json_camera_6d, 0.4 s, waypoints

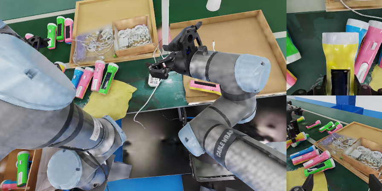R 39 -132 586, -63 -29 72, 65 -70 29, 88. L -398 -78 803, 20 41 89, 98 -9 -18, 42. Camera 776, -12 -39 -91
{"right": {"position": [0.039, -0.132, 0.586], "rotation": [-0.424, -0.655, -0.626, 0.653, -0.700, 0.290], "gripper": 0.088}, "left": {"position": [-0.398, -0.078, 0.803], "rotation": [0.000, -0.907, 0.421, 0.979, -0.085, -0.184], "gripper": 0.042}}

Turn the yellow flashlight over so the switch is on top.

{"right": {"position": [-0.099, -0.144, 0.675], "rotation": [-0.409, -0.478, -0.778, 0.391, -0.861, 0.323], "gripper": 0.064}, "left": {"position": [-0.323, -0.127, 0.791], "rotation": [-0.617, -0.588, 0.523, 0.733, -0.672, 0.109], "gripper": 0.014}}
